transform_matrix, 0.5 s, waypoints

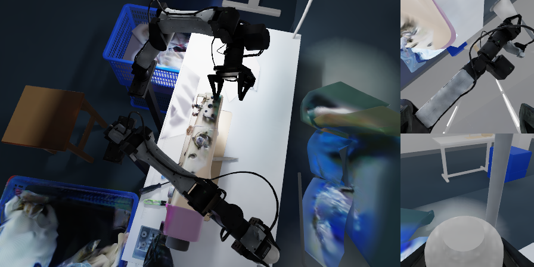R 618 -457 300, 88 -42 -20, -43 -90 0, 51. L 417 -43 358, 8 -94 -34, 80 -14 58, 91. Camera 422 -440 1064, -8 34 -94, 97 23 0
right matrix: 0.178 -0.433 0.883 0.618 -0.086 -0.901 -0.425 -0.457 0.980 0.000 -0.198 0.300; gripper: 0.051
left matrix: 0.594 0.801 0.076 0.417 0.313 -0.143 -0.939 -0.043 -0.741 0.581 -0.336 0.358; gripper: 0.091

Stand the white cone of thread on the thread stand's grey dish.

right matrix: 0.200 -0.433 0.879 0.614 -0.096 -0.901 -0.423 -0.455 0.975 0.000 -0.221 0.297; gripper: 0.030
left matrix: 0.595 0.800 0.076 0.417 0.313 -0.143 -0.939 -0.043 -0.740 0.582 -0.336 0.358; gripper: 0.092
